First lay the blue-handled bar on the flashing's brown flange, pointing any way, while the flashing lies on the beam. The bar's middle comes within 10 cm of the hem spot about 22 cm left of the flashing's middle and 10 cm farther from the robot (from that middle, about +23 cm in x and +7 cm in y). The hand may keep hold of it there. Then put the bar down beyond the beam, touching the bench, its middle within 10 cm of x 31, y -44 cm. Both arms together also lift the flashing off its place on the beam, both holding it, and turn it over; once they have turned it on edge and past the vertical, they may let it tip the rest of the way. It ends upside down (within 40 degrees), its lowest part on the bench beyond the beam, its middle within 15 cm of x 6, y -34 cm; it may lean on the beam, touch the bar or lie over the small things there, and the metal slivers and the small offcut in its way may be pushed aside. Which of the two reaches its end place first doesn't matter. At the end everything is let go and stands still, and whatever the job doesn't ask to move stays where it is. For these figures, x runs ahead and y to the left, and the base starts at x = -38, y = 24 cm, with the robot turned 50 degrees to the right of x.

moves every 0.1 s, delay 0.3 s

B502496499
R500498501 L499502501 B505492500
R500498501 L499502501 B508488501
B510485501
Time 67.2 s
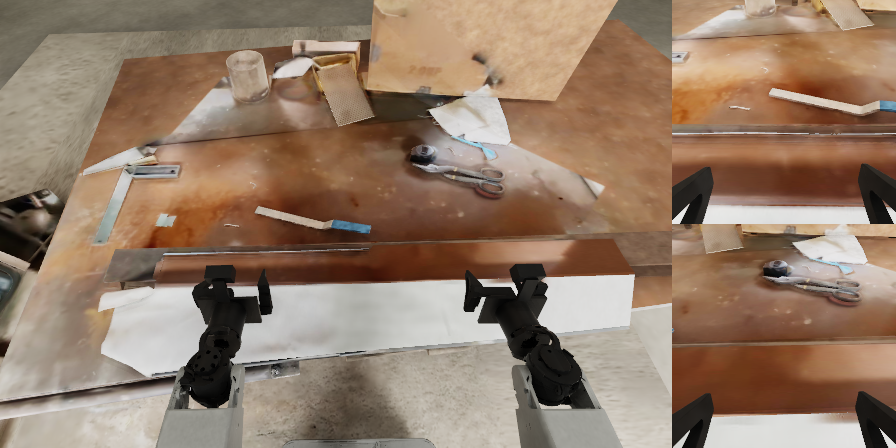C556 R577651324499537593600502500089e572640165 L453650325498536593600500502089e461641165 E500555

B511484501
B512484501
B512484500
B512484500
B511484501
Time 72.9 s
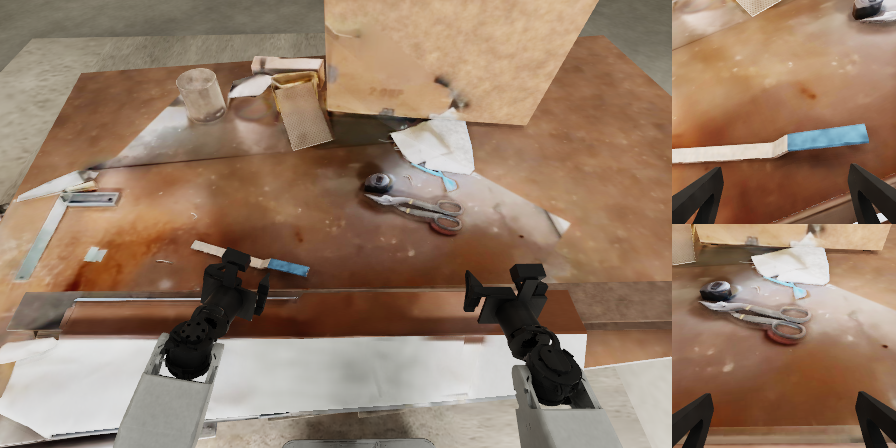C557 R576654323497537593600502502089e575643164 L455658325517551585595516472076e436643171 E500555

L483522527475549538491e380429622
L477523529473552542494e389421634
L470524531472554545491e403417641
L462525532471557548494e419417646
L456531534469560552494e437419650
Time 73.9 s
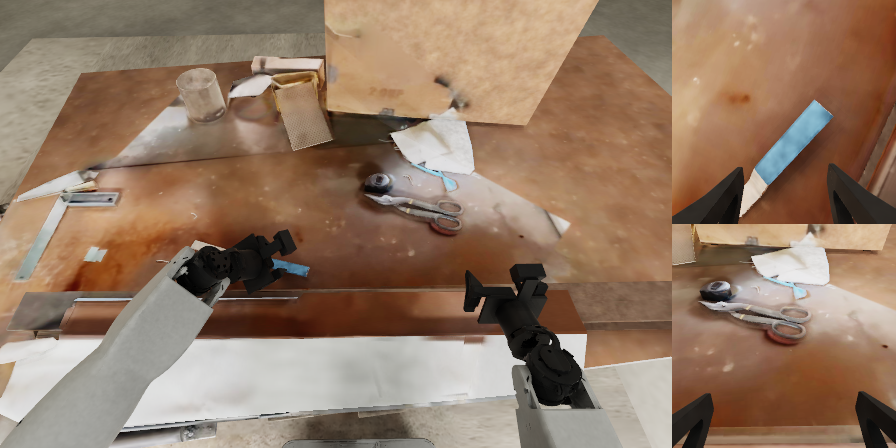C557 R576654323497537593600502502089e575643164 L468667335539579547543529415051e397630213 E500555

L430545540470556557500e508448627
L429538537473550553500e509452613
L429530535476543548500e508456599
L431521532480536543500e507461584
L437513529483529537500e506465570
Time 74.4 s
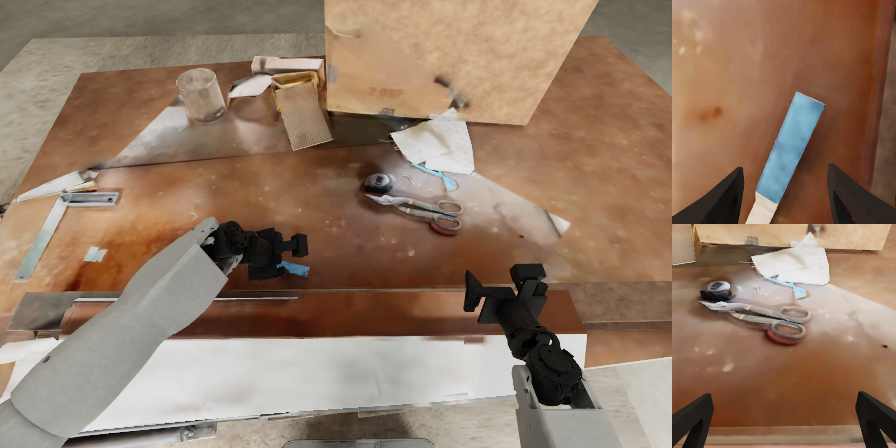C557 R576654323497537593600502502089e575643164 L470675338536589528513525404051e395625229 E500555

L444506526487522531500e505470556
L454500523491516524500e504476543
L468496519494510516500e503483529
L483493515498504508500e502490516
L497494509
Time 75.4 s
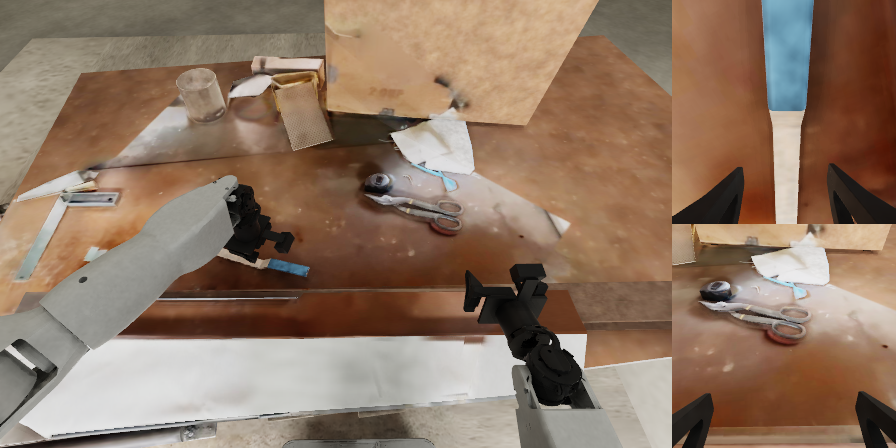C557 R576654323497537593600502502089e575643164 L450682347500600500471500404051e396613254 E500555

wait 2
L501511500
L502520500
L504520498
L502519497
L500514499
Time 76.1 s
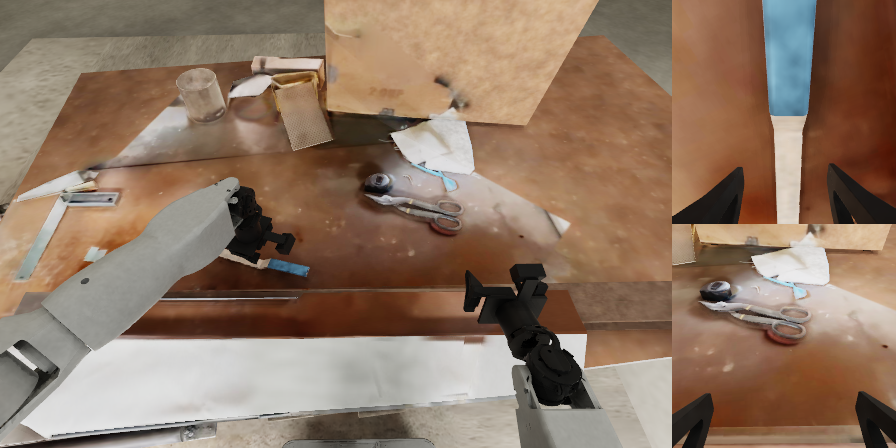C557 R576654323497537593600502502089e575643164 L451684347500600501471501404051e396614254 E500555

L500512500
L500510500
L500508500
L500508500
L499509500
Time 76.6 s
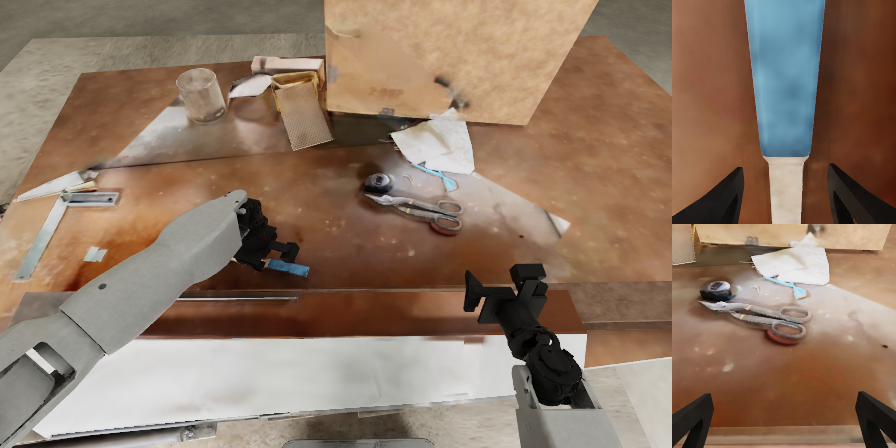C557 R576654323497537593600502502089e575643164 L452692346500600500471500404051e399616254 E500555

L499509500
L499507499
L499504499500500500460
L499501500500500500460
L499501500500500500464
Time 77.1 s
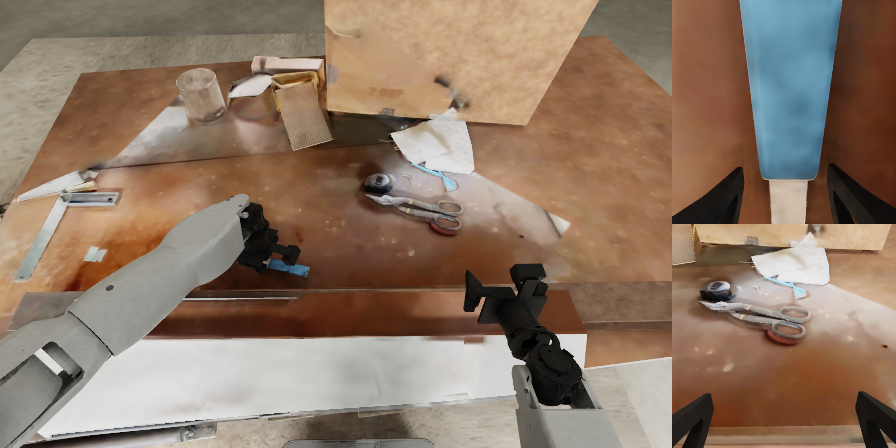C557 R576654323497537593600502502089e575643164 L452696346500600500471500404051e400618254 E500555

L499500501500500500475
L499500501500500500475
L499501501500500500474
hold
hold
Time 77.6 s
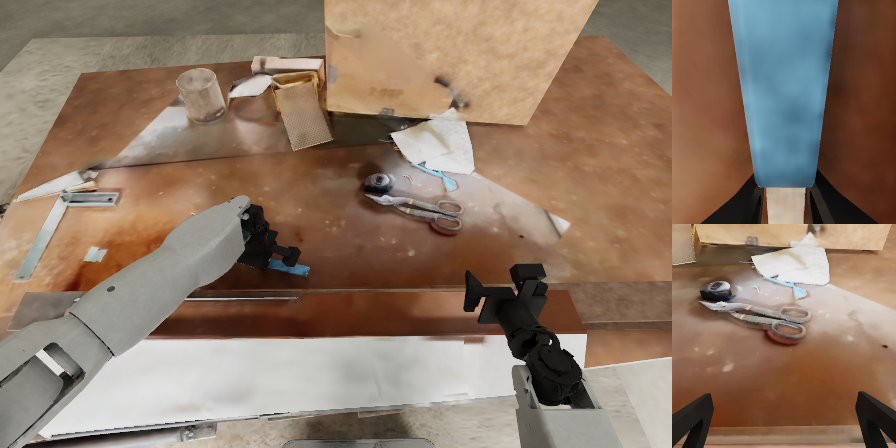C557 R576654323497537593600502502089e575643164 L452696346500600500471500404026e400617254 E500555

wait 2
L499489500
L499478500
L500462499
L500446502
L499431509
L498425512504499500490
L493437492503496500490
L489451472502492500490
L481474448500489501490e458472467
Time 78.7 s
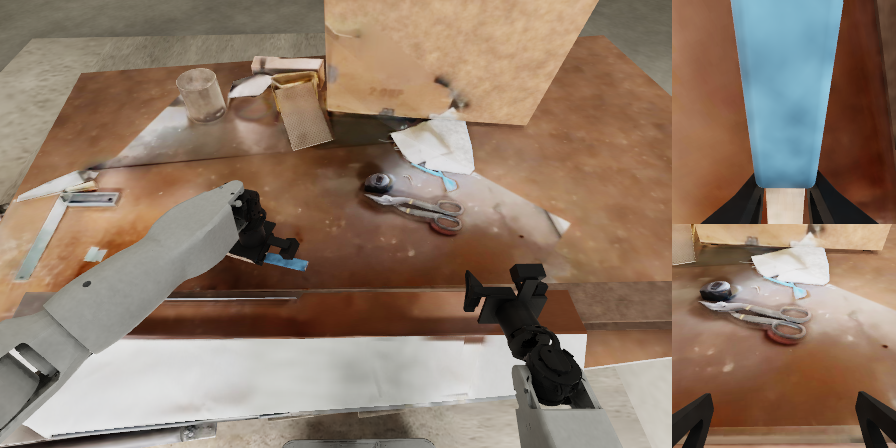C557 R576654323497537593600502502089e575643164 L453683343500600497470497405026e396614254 E500555

L476492435499487501490e456471456
L474497430499485501490e457471449
L474496427499484501490e460470445
L478503440499487501490e470477453
L482510454500491501490e480484462
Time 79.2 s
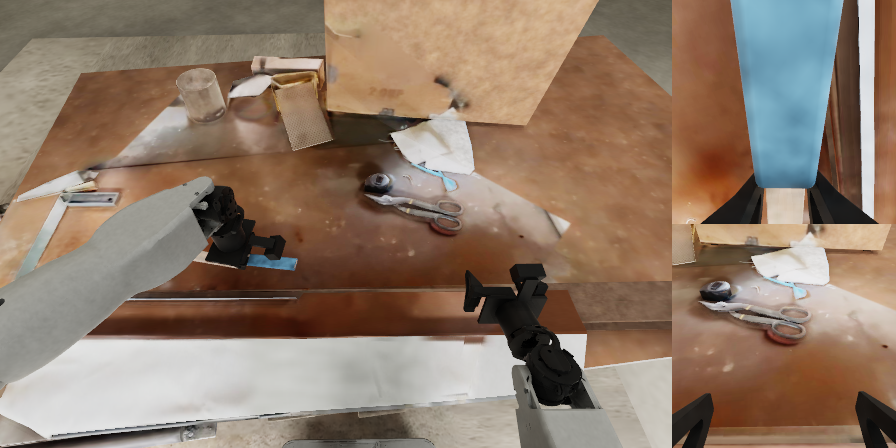C557 R576654323497537593600502502089e575643164 L449664331500600501484501401026e382603245 E500555

L490518472500495501490
L497520485
L502514497
L503508503
L502504503
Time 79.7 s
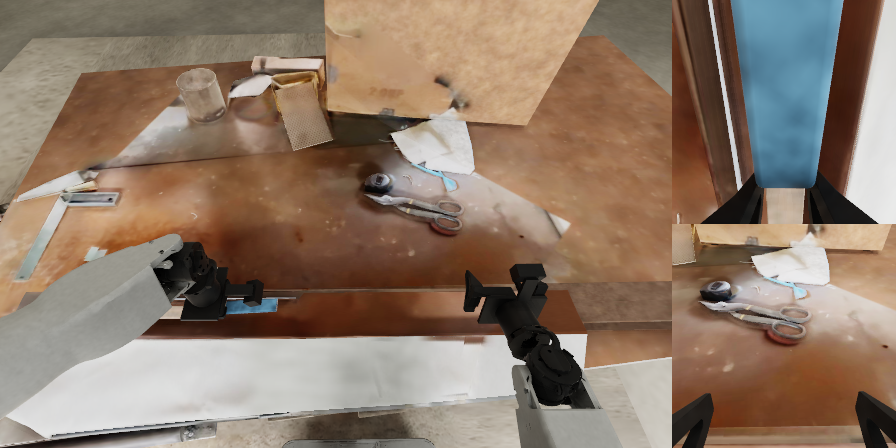C557 R576654323497537593600502502089e575643164 L440669305499600499502499400026e371595225 E500555

L502505501
L503505499
L503505500e505509496
L502503500e504508496
L503505497
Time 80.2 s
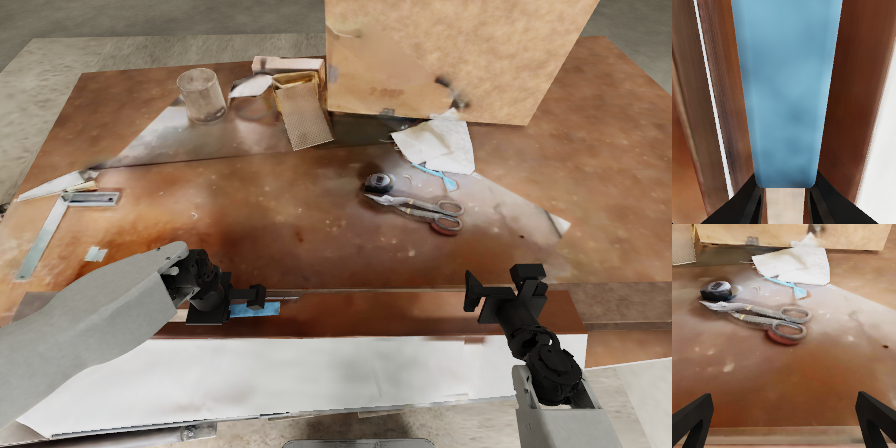C557 R576654323497537593600502502089e575643164 L440674306499600500503500400026e372598225 E500555

L502504497
L502503498
L502503498
L502503497
L502503497
L502503497
L502503498
L502503498
L502503498
L502503498
L502503497
L502490498
L502477498
L503467509
L506460522
L509468554504499500490
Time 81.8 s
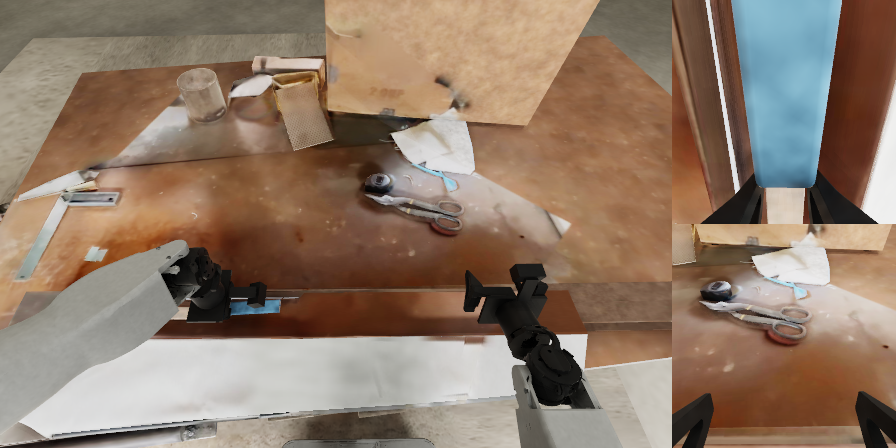C557 R576654323497537593600502502089e575643164 L441674306500600500503500400026e373600225 E500555

L513480570504499500490
L521492572503500499490
L522495570503500498490
L522496570504501498490
L520498570505500499490
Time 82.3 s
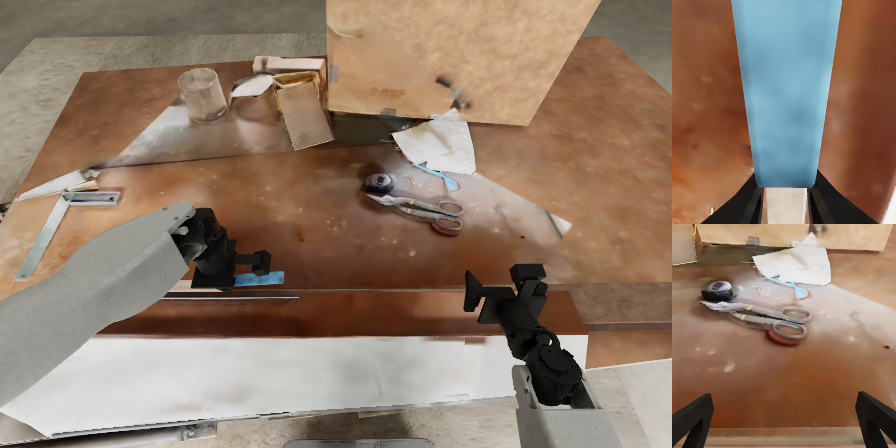C557 R576654323497537593600502502089e575643164 L442667322498600498503498400026e379602237 E500555

L519501569505500499490
L521503568506500499490
L520505568506500499490
L521505567506500499490e544499543
L520504567506500499490e546495542
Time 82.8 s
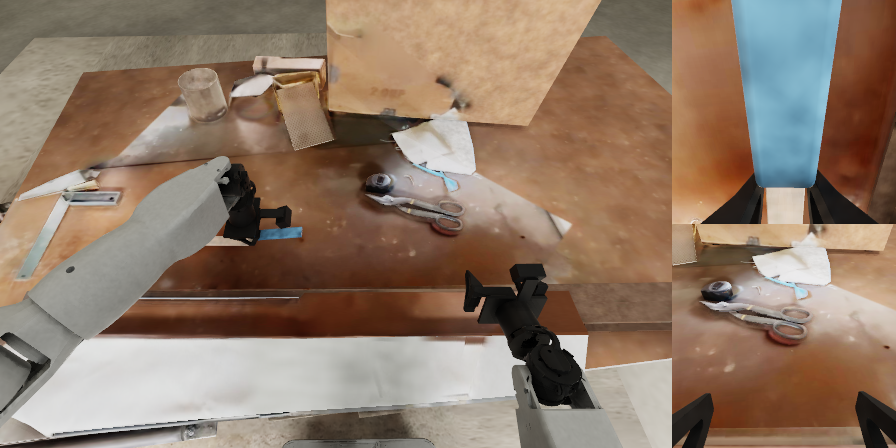C557 R576654323497537593600502502089e575643164 L449672351499600502503502400026e395611256 E500555

L519500565506500499490
L514493546505500499490
L516495543504500499490
L516499545503500499490
L508498541504499500490
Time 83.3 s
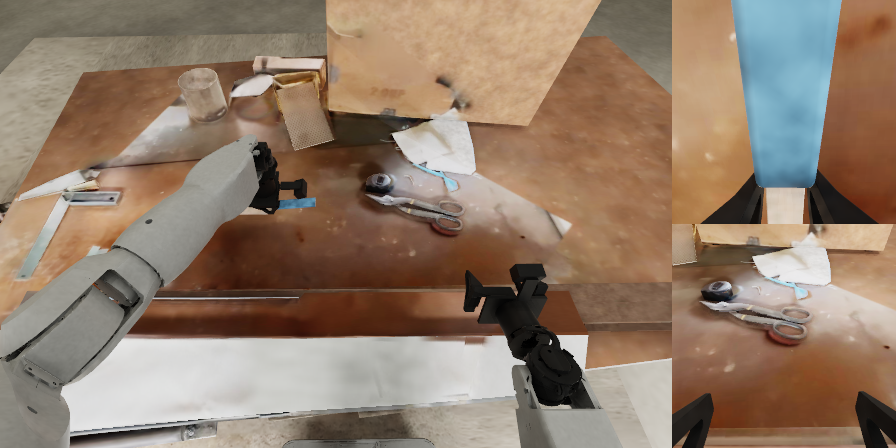C557 R576654323497537593600502502089e575643164 L454682381499599510503510401026e417613275 E500555

L511498530503500499490
L514502528503500498490
L509508522
L507510512
L507506508
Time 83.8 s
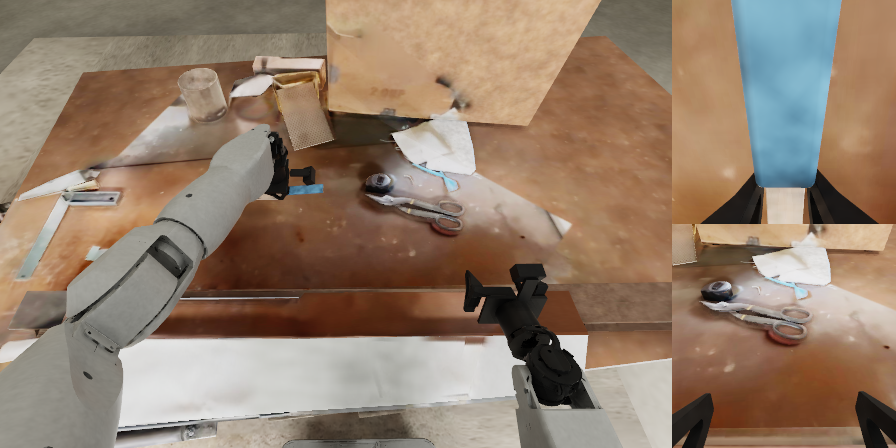C557 R576654323497537593600502502089e575643164 L459687398499599515502515401026e435610287 E500555

L503502508
L504497508
L502497508
L502499505
L503499504
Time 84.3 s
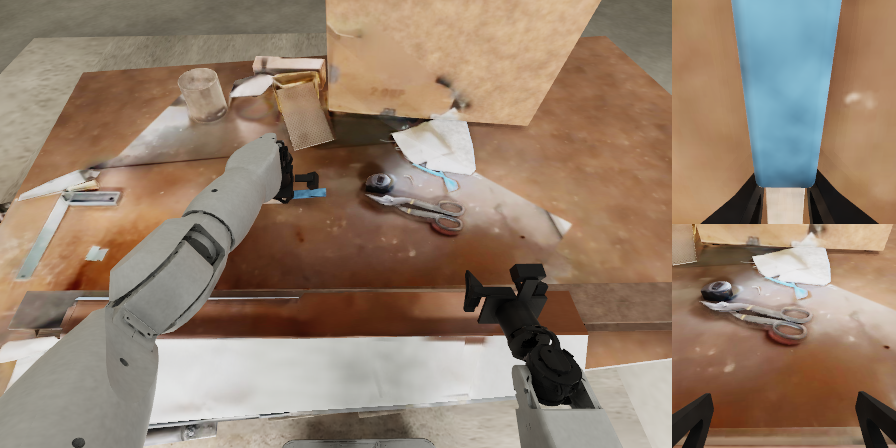C557 R576654323497537593600502502089e575643164 L460696401499599516503516401026e446609291 E500555

L503498502
L502498501
L502497502
L502497502
L502496502
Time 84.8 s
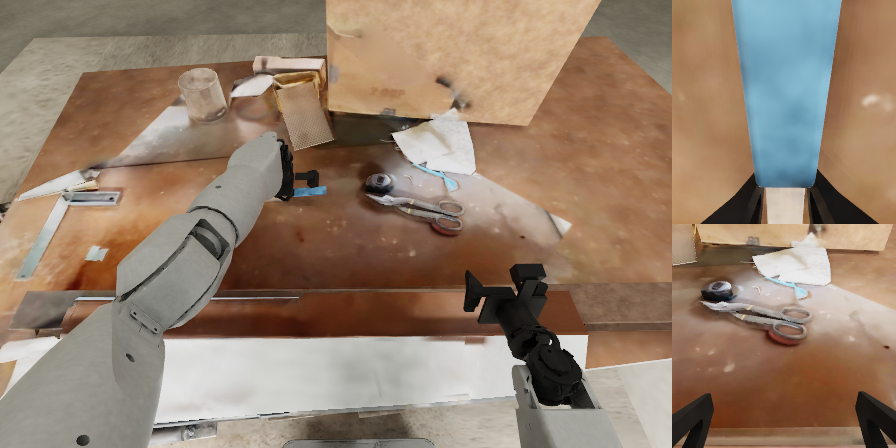C557 R576654323497537593600502502089e575643164 L460696403499599517503517401026e448608292 E500555

L502497502
L501498501
hold
hold
hold
L499499501500500500517
L499500500500500500517
L500500500500500500515
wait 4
R500500499500498495500 L500491498
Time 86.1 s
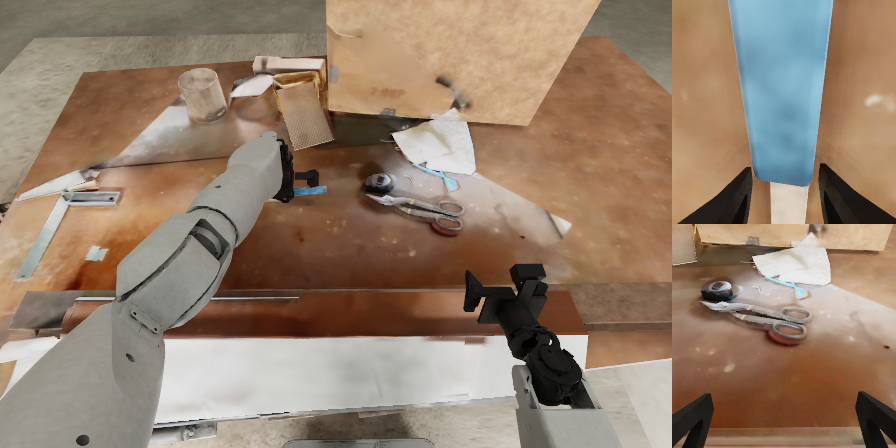C557 R576654323497537593600502502089e576643164 L460696403499598517503517402041e447608292 E500555

R500500497500497490500 L500481496
R499500495501495484495 L499467493
R500501493501493479500 L492460489502500501500
R500502491500492475493 L489464483505500501500
R500500494500495485500 L490483484504499501500
R500499494501494484500 L490489476504499501500
R499499493501492477500 L491486468507499500500
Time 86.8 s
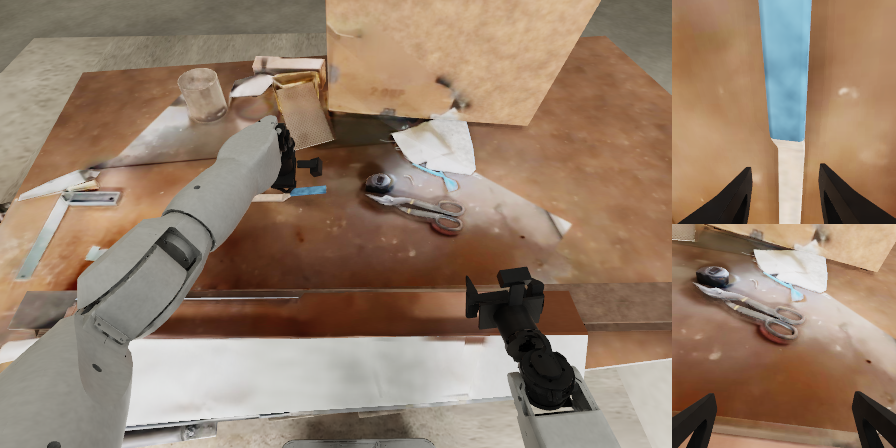C557 R576654322499536593597477509084e585641163 L463680401500598520502520402041e435609287 E500555

R498501494500494484500 L497488473506501499500
R501500494500494484500 L489489470507500501500
R501499493501493477492 L486482459511499501506
R496500490501490473492 L492471447514501500506
R501501490500491472492 L487476438515500501506
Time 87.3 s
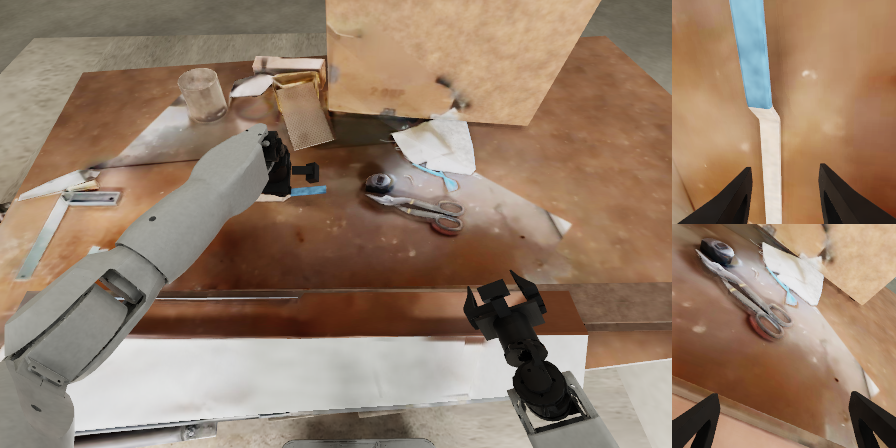C557 R576654319500534594583448518081e602636162 L462672390500595530502530405041e416613274 E500555

R501500491501491472500 L486478433516500501500e449505433
R499499491501491472494 L488482427517500501500e454505426
R499500491501491472500 L491482422520500501500e457503419
R500499491501491473494 L493487413524500501500e458502407
R500499492500490473500 L495488402527500500500e460499394
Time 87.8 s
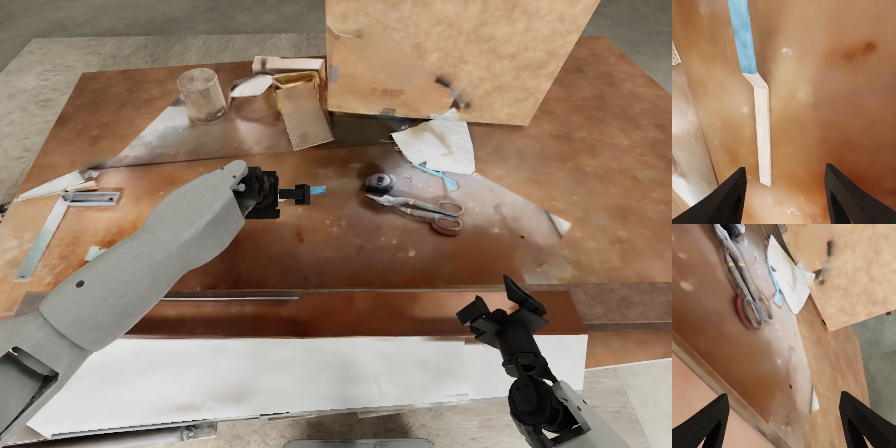C557 R575653315502530595548416526068e621629165 L458659369499586551503551414048e396615252 E500555

R500498493501490472494 L494490394530500501500e462497382
R500497494502490472500e526483512 L494490384533500501500e466493370
R500497493502491472494e518486506 L494488376536500501500e470490359
R499499489502492474500 L496486366539500500500e475486347
R496511472502494485495 L496485357542500500500e481481334
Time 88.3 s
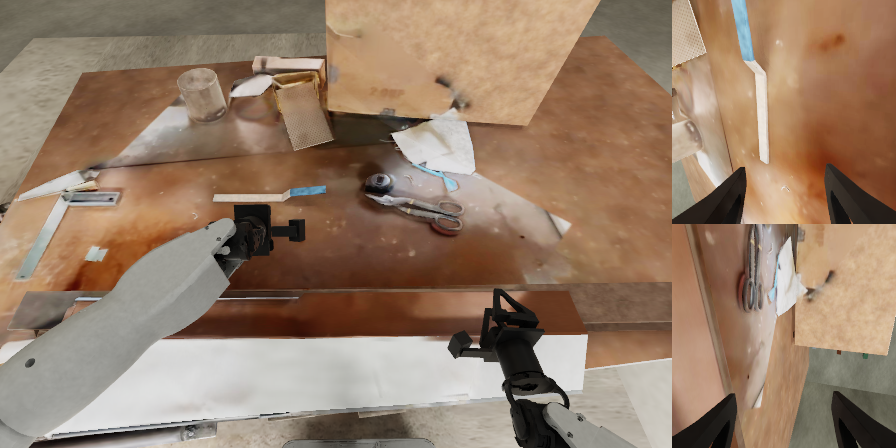C557 R575654309500528596497404528058e640619172 L458657351499574567503567426048e388617231 E500555

R502516462505496494500e492486462 L495483348545500500500e488475322
R502522456504499502500e475491446 L495484336547500501500e496469310
R499529451502501507500e469494444 L495486324549500501500e505463298
R498528450502502510500e472493450 L495494313550500500500e513459291
R501525456501503510500e478494459 L495505300551500500500e519454286
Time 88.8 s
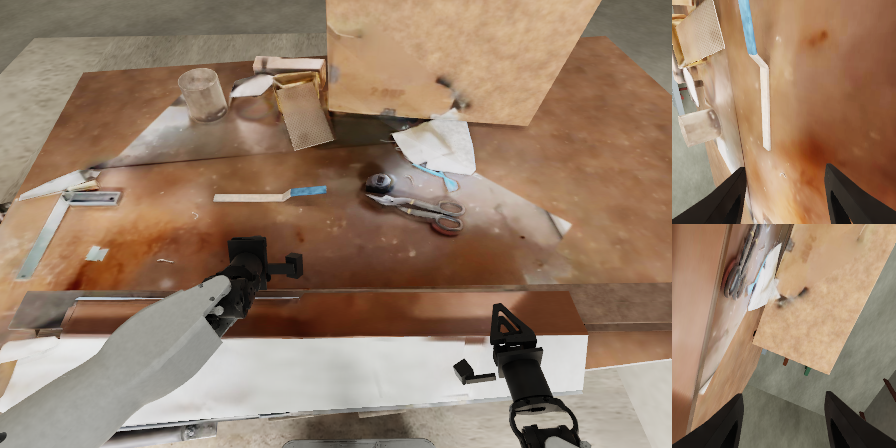C557 R575653303497518598466407516050e647612172 L458659338499563577503577437048e386619215 E500555

R502520460502503511500e483496465 L495517287550500500500e525451285
R502510477502502506500e493501479 L494518297547500500500e521452300
R501512475502501506500e495503480 L492528287546499501500e524448302
R500507483502500504500e501506487 L491527297543499501500e519447319
R501517474501502506500e497505484 L491533287543499501500e521442324
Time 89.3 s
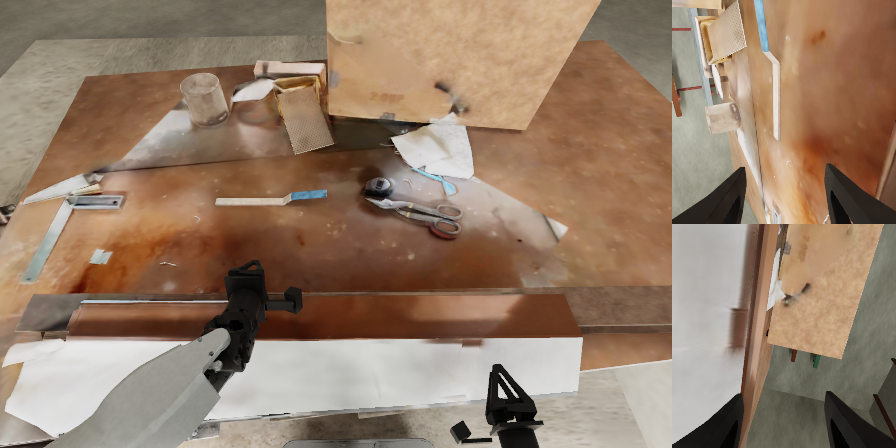C556 R574669279497512599483402511050e631609149 L457661324500550587502587450048e387620195 E500555

R500515480501501505500e501507489 L490529300539499501500e516442342
R499522473501501507500e496507486 L490535291539499501500e520439347
R500528474503501507500e491512488 L490544290538499502500e526443356
R500536476503501506500e485518490 L491551290537499502500e532447365
R499528486500501503500e492515495 L491547306533499502500e528449382
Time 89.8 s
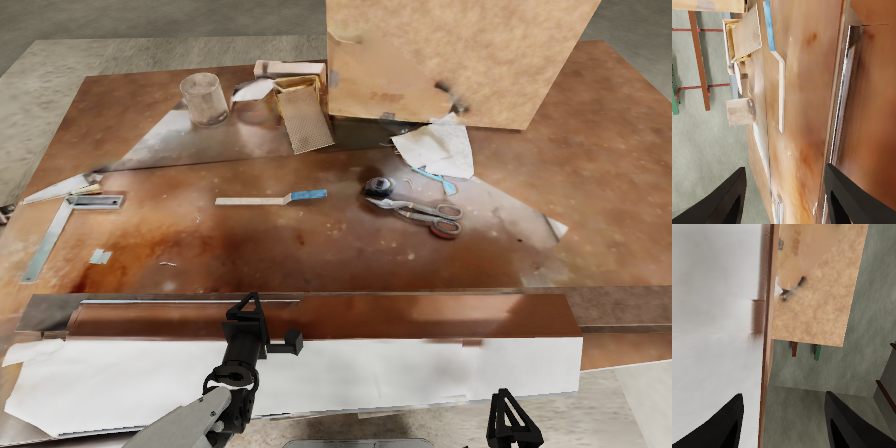C556 R576671270499506600492400506050e628606143 L460665310502536593502593464048e392618178 E500555

R500522496502501501500 L492554320530499501500e533460398
R499522501504500501500 L493559336528499501500e537471414
R501529503 L494562360523499501500e540484432
R500529504502501501500 L496564388517499501500e541498450
R498523504 L499559420512499500500e541509466
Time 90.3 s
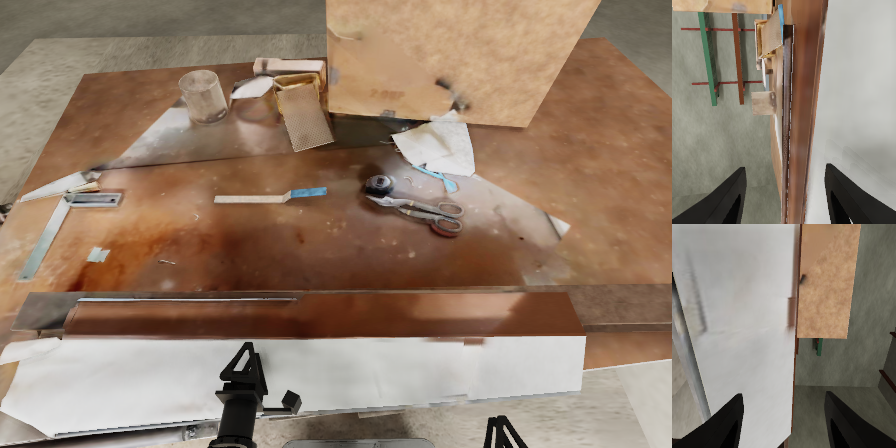C557 R575682262497501600499400501050e626610143 L458672285499516599502599484048e401615154 E500555

R498521505502500501500 L500550455506499500500e537518481
R500512503 L501529485
R500506502e493508497 L501503504
R500502501e495505495 L499495507
L500500502
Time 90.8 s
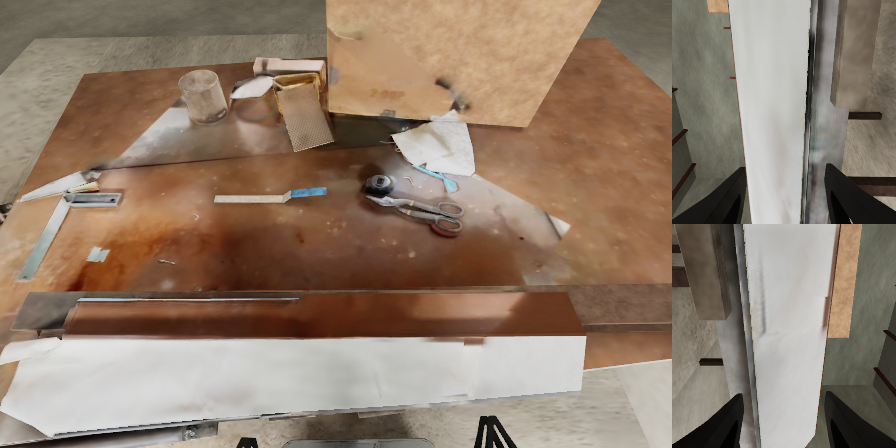C557 R576694263497498600500400498050e620617146 L458696251498500600501600500048e416614139 E500555

hold
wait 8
R500503508 L500502507
R501504517 L499503513
R501502522 L499503518
R501499526e491513508 L499502518e511510501
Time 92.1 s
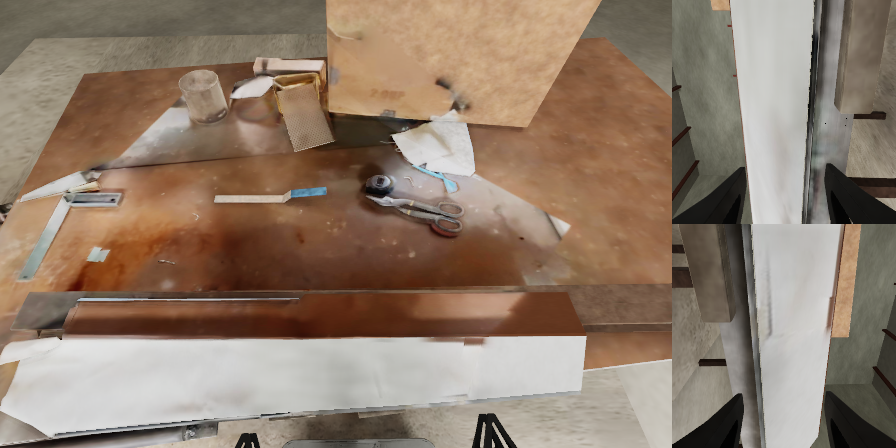C557 R576694264497497600500400498050e618619146 L458695254497498600501600502048e417616140 E500555

R501499523e489512506 L499501515e513509498
R499500518 L499501512
R497498507500501500460 L504500502
R499495498501500500460 L501495499
R499493496501500500464 L500489496
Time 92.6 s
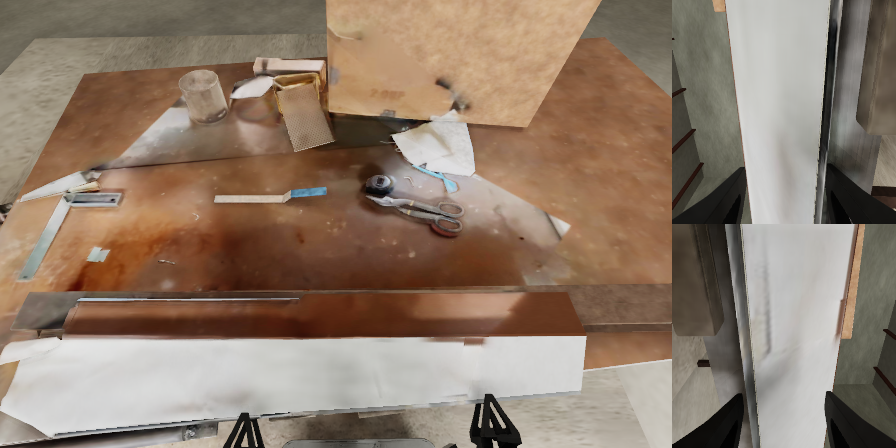C557 R577694274498497600500400497050e615622148 L457694262498496600500600504048e419618142 E500555

R498487498503500500484 L500485496e503492487
R498489501503500500487e496499495 L499487495e504492488
R498491501503500500487e494500495 L499489496
R501495502502500499488 L500494503
R500496501 L500496507
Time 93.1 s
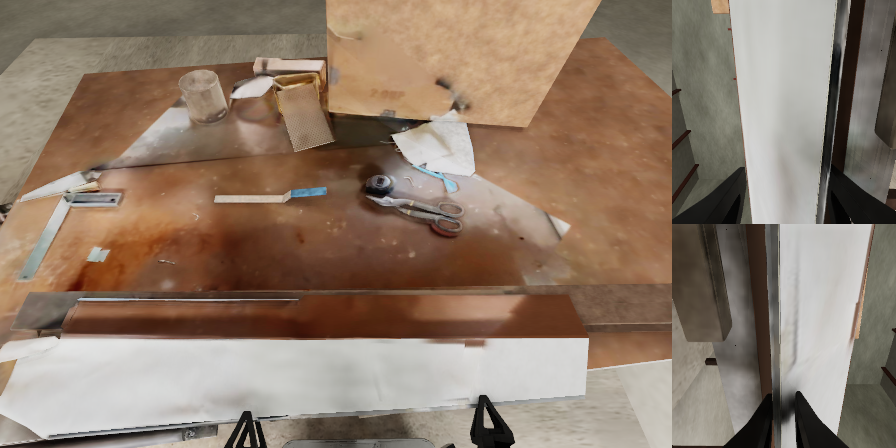C557 R576695273498500600501400500013e615622148 L458691262499498600501600502048e419617140 E500555

R500496502 L500497509
R500496503 L500498507
R500494502 L500499503502500500460
R500491501e497499495 L500500499502500500460
R500492500e497498494 L500497499502500500465e507501495
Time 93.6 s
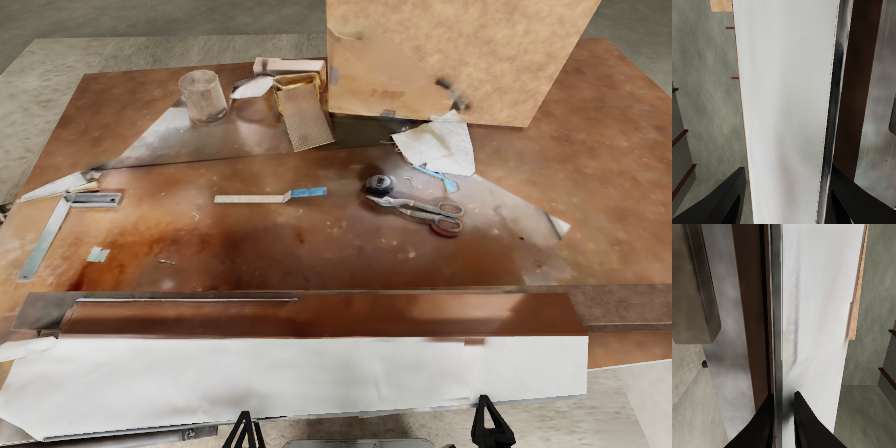C557 R576693273497499600501400499012e614621147 L458689263498499600501600501049e419616138 E500555

R502494498500501500490 L501496500502500500485e507501495
R501499498499501500490 L501499500500499498487
R502501498500501499491 L500501500500499498488
R502502498 L500502500499499499488
R502503498
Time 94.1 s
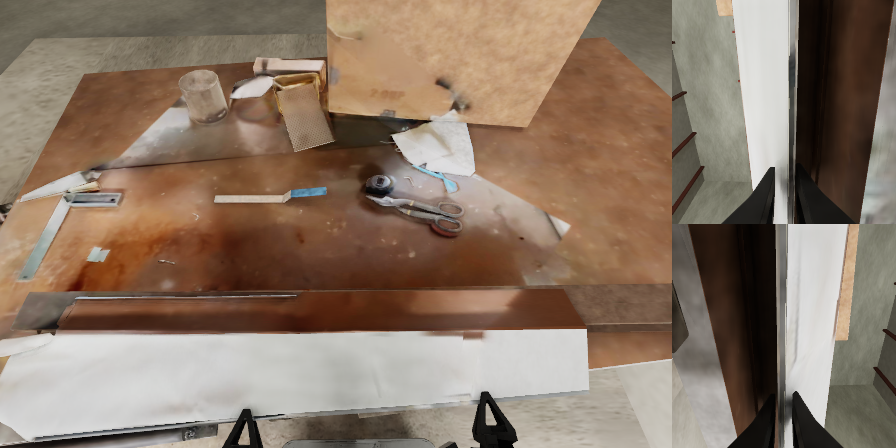C557 R575689274497497600501400497010e614620146 L457688263499496600499600504013e420616138 E500555

R502503498
R502503498
R501502499
R501502499
R501502499 L500502500
L500502500
R501502500 L500502500
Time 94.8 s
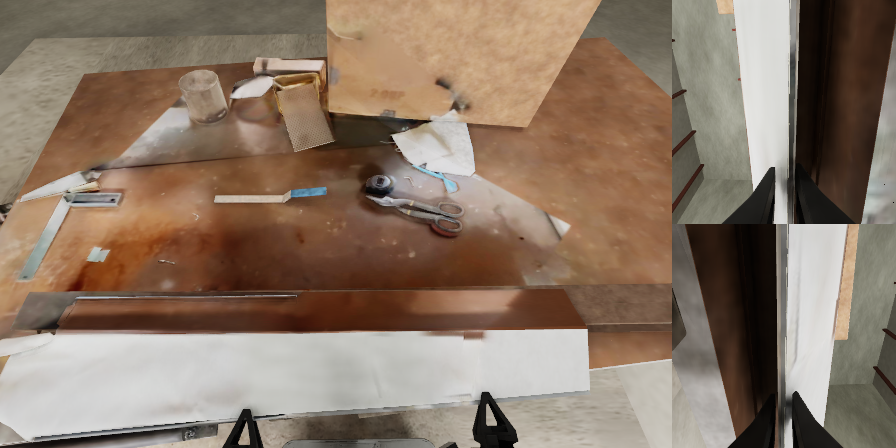C557 R575689274497497600501400497010e614620145 L457688263499496600499600504012e421616138 E500555

L500502500
L500503500
L500503500
L500502500
R500492498 L500492498
R500483496 L500481496
R499471495 L500466497
R498465496 L500457497
R498459501 L502452501503502501490
R499459506501498500493 L502451506503501501491
R499459509501498500494e529485505 L502451508503501501492
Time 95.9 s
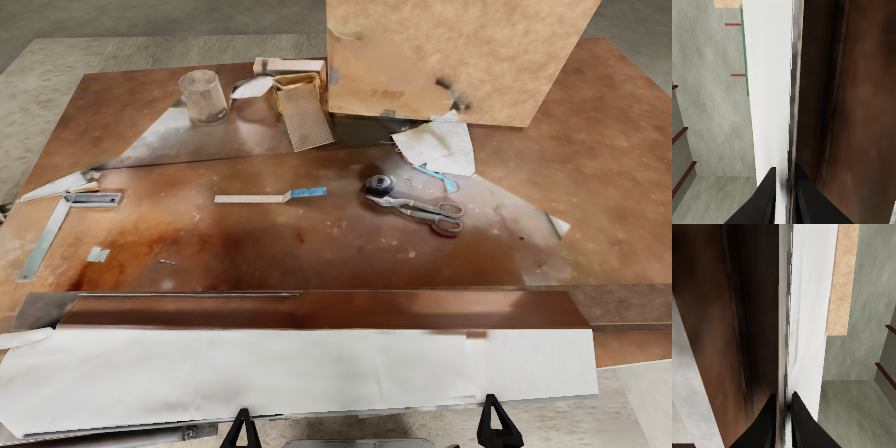C557 R575684272500499600501400499009e615617142 L457683263497499600501600501011e419612135 E500555

R498458510502498500495e533485509 L501451510504501502493e466483512
R498457513501497500495 L501449513503501502493e460483518
R498457515499498501495 L501444518503502503493
R499458521497498501495 L501443525502502503493
R499463526495498500495e535494526 L501446529502501503494
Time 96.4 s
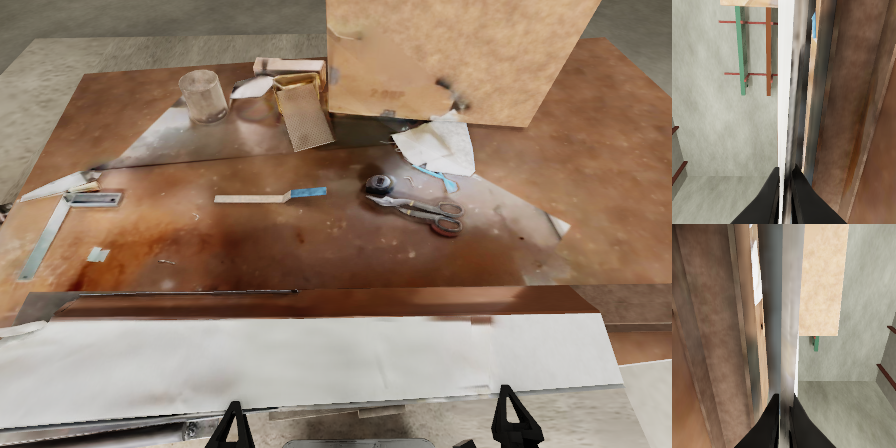C557 R576664274500502600501400502005e627608142 L458663265496505600504600495007e409602134 E500555

R499470531494498500495e535500534 L501452534501501503494e472501531
R497474536493498500495 L500455539501500503494e474507536
R497480539493498500495 L499460543501501503494
R498484539494498500495 L499464544501501503494
R498488536493498500495 L499468541500501504494
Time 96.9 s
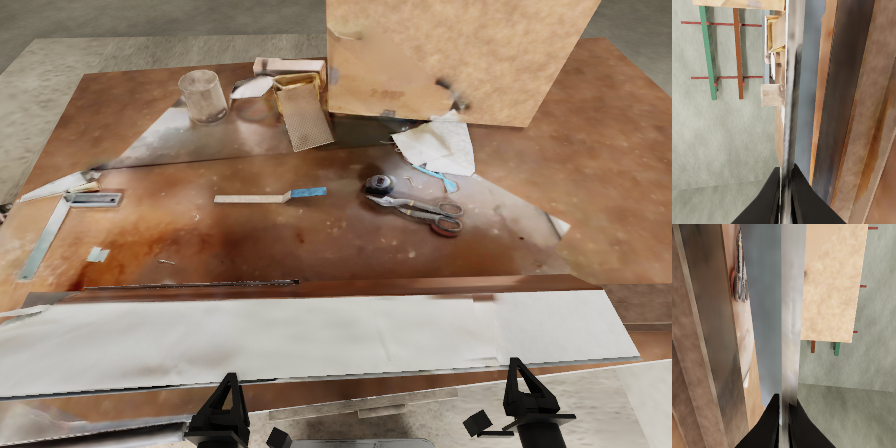C557 R576651284499517599501401517005e639603151 L458650275498523597505597477007e395598144 E500555

R498489532492498500495 L499468539499500503494e498521527
R497489530491498500495e501518525 L498470538499500503494e504524523
R497490530491498500495e495522523 L498473537499499503494
R497488529492498500495 L497472536499499503494
R496488527491498501495 L496471536498499503494e505525532
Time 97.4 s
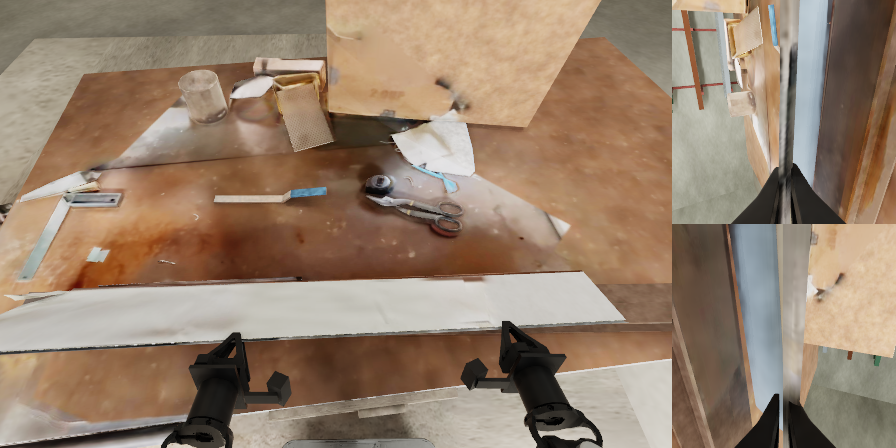C557 R576650298499539592500408539005e646609167 L458647289500544590503590456006e387604160 E500555

R496484527492498501495e496521531 L496469537497500503494e510529531
R497481528493498500495e492523530 L497468537499499502494
R497481529493498499495 L496468538499498502494
R495485528491498500495 L495469540497498502494e509525547
R496484530490498500495e492521547 L495470544495499503494e515529552
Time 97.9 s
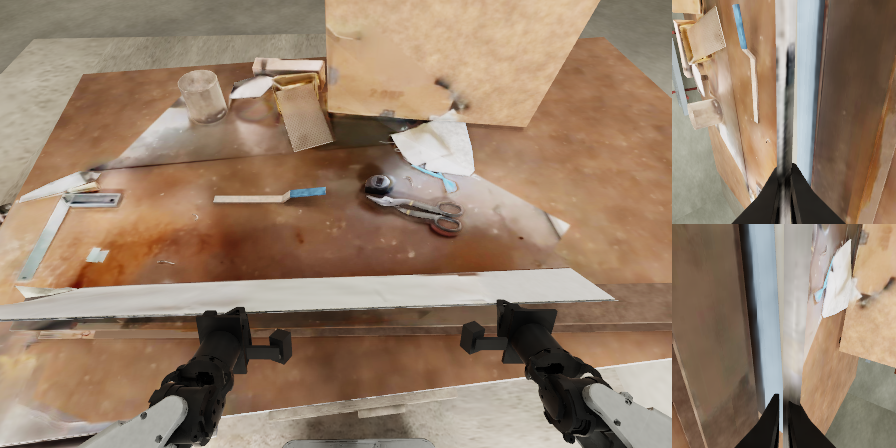C557 R576650308499560580500420560005e646617180 L458646300501564577503577436006e389615173 E500555

R497483533489498500495e488523550 L495470547494499502494e517529559
R498482536489498500495e488521556 L495471550493499502494e516525568
R496483537488498501495e488518561 L494470553491499503494e516521576
R496485537486498500495e488515565 L494473555489499503494e516516583
R497485538484498500495e488511570 L494474558487498503494e515509589
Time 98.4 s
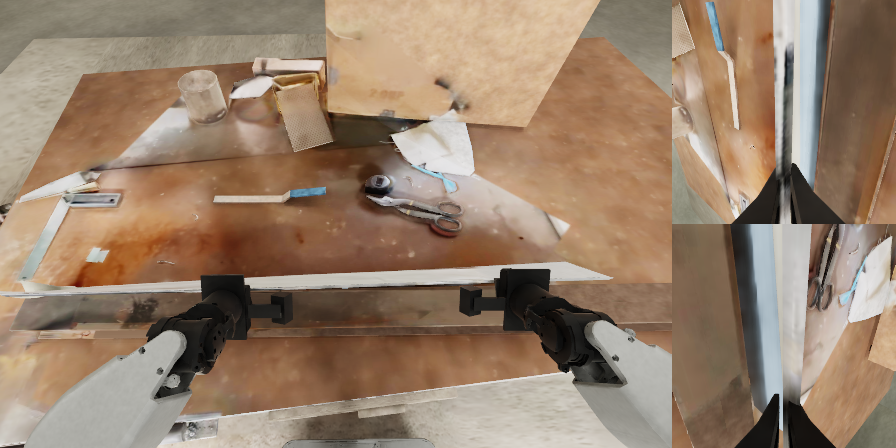C557 R576648317500576565499435576005e643624198 L458643309501578563503563422006e392624191 E500555

R497486539483499501495e489505574 L494475560485498503494e513502594
R497487541482499500495e491499577 L494477561483499503494e511494598
R498488542481498500495e493493579 L494480563480499502494e509486600
R498490544479498500495e495487581 L494482564479499502494e508479602
R499492545478498500495e495481582 L494484566477499502494e505470604
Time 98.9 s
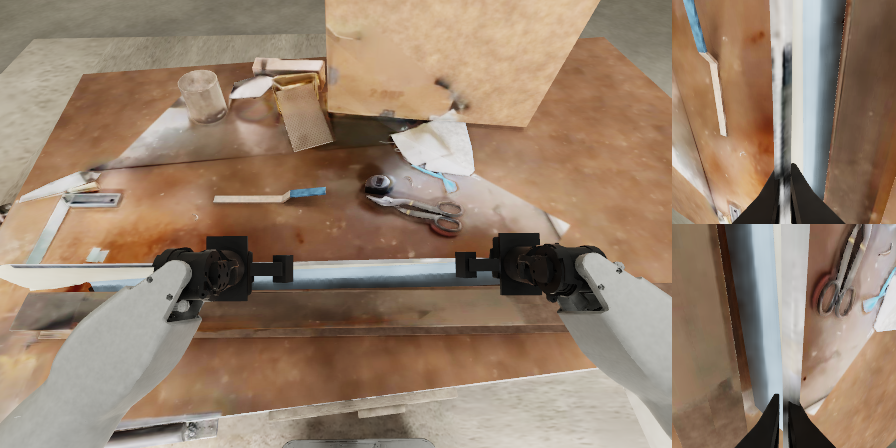C557 R576646326501588548499452588005e639628218 L457641319501587549503548413006e395628211 E500555

R499493546477498500495e495476583 L494487567475499502494e499457606
R499495547477498500495e499468583 L493490569474499503494e494445607
R499497547476499500496e503458584 L492493570473499503494e492435607
R499498547476499501496e507449584 L492496569471498502494e492427606
R500501546474499501496e507443584 L491498569470498502494e494422606
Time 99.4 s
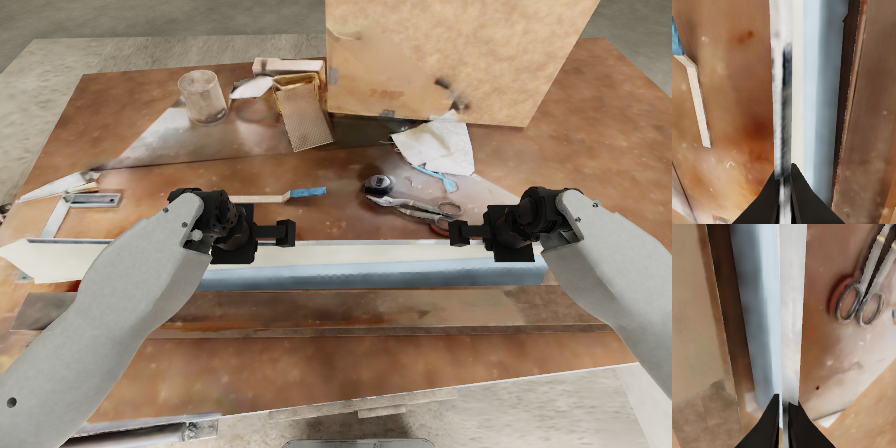C557 R575648335501596529499471596005e637626236 L457641329501595533502533405006e396626229 E500555

R501505544473499501496e506439582 L490502567469498503494e499420603
R501508542472500501496e502437580 L490505566468497502494e503419601
R502513543472500501496e495440579 L489510568467497502494e512422600
R502516545472500501496e488443578 L489515569467497502494e521425598
R503519549474500501507e480449575 L489520572469497502505e529432595
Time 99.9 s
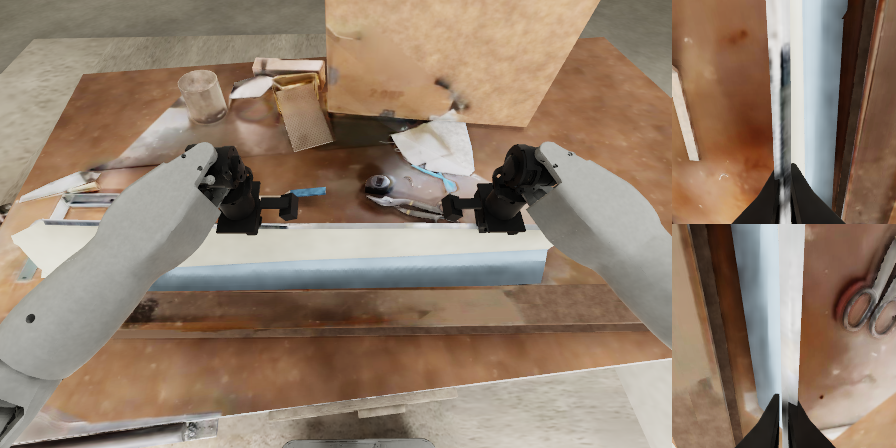C557 R575649345502600509499491600005e637616255 L457644341501599514502514401006e395616249 E500555

R503522553476500500500e472455572 L489523577472497502500e539438592
R501525554481500500500e468462567 L489527580477497502507e544444587
R501529555485500500500e465468560 L490530580481497502500e548450580
R501531554490500500509e464474553 L490533579486496502500e551457573
R501532552494500500500e463480545 L490533576490496502500e554464565
